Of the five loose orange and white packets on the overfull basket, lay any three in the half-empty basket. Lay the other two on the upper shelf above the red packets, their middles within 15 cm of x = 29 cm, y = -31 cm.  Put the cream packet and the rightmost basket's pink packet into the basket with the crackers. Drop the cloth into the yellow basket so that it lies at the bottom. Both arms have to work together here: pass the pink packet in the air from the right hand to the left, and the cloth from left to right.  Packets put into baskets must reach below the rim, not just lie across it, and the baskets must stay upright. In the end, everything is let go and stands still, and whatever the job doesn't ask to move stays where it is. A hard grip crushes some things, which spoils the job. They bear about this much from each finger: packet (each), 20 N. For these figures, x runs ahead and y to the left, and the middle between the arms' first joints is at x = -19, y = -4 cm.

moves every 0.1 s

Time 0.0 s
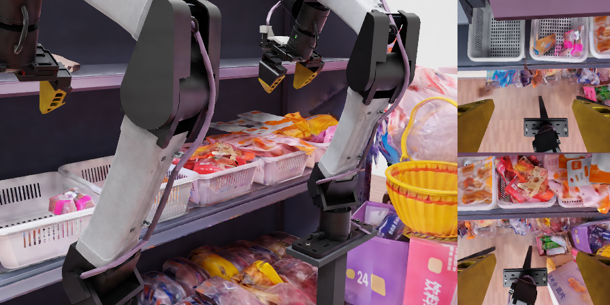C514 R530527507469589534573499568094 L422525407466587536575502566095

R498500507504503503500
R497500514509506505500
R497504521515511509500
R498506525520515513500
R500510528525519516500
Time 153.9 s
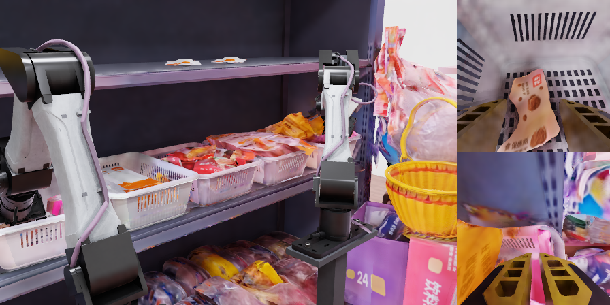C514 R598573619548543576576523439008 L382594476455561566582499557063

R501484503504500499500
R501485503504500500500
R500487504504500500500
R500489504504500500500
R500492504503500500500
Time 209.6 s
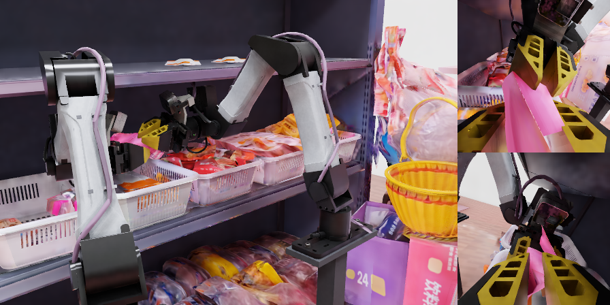C514 R450552494426502433437466569014 L453561499578503563563491423033

hold
hold
hold
hold
hold
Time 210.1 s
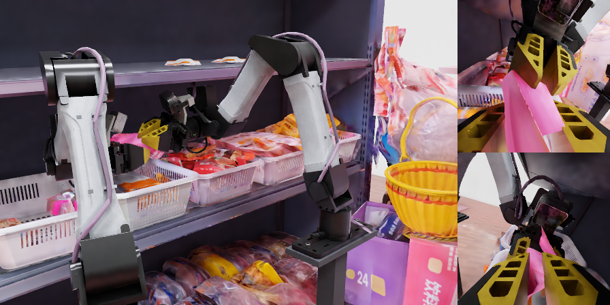C514 R450552494426502433437466569014 L453561499578504563563491423033

L500499500
L500497500
L500496500
L500495500
L500494500
L500493500
L500492500
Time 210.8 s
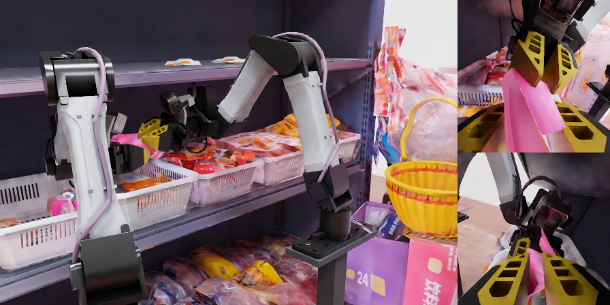C514 R450552494426502433437466569014 L453562499578504563563490423033

L500492500
L500492500
L500492500
L500492500
L500492500
L500492500
L500492500
L500494501
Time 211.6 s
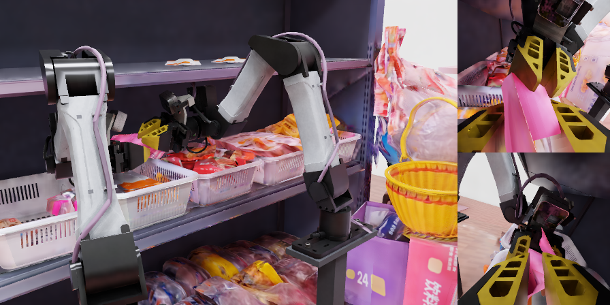C514 R450552494426502433437466569014 L453560499578504563563491423033

L500497501
hold
hold
hold
L500501500500500500495
L500501500500500500495
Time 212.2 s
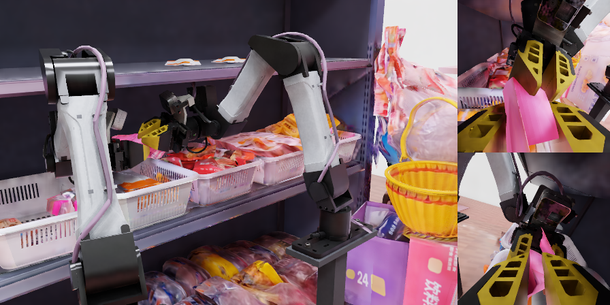C514 R450552494426502433437466569014 L453560499578504563563492423030

L500501500500500500495
L500501500500500500495
hold
hold
hold
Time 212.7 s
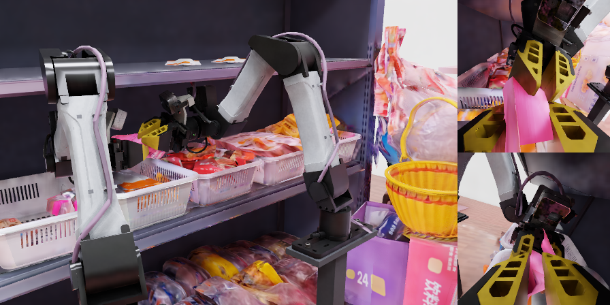C514 R450552494426502433437466569014 L453560499578504563563492423024

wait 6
L500501500500500500495
L500501500500500500495
hold
hold
hold
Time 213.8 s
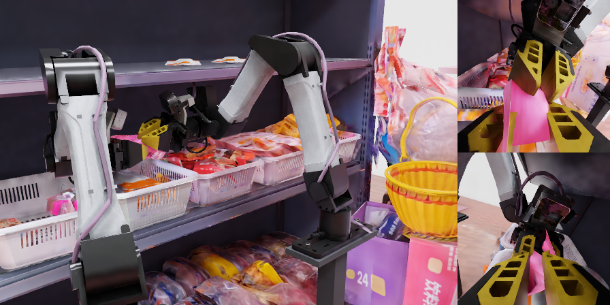C514 R450552494426502433437466569014 L453560499578504563563492423020

hold
hold
hold
hold
L500500500
